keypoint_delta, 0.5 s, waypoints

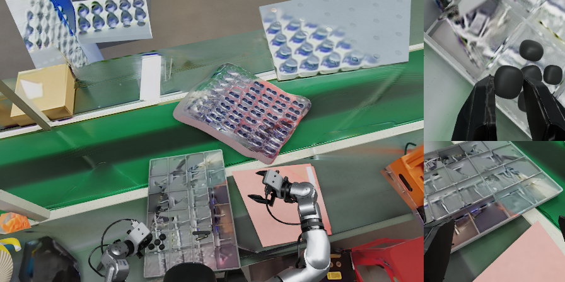R 133 926 293, -80 50 32, 37 1 93, 80. L -247 1068 142, 41 81 41, 71 0 -71, 21. Camera 1138, -1 90 45, 100 1 0

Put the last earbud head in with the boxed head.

R499499500502503499501502499 L502513501487500513517501484
